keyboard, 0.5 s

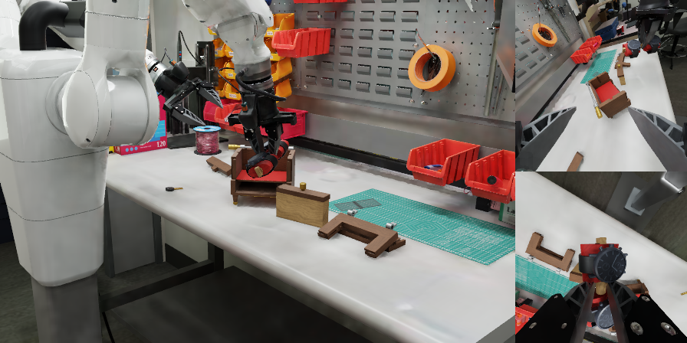R 24 300 1153, 16 98 15, -92 9 38, 16. L -123 257 1409, 79 55 -26, -50 35 -79, 82. Camera 471, 0 28 96, 100 0 0

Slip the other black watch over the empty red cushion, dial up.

R> a10 f22 w21 i4 e13 j7 x16 L> a29 r3 w47 k7 q9 j9
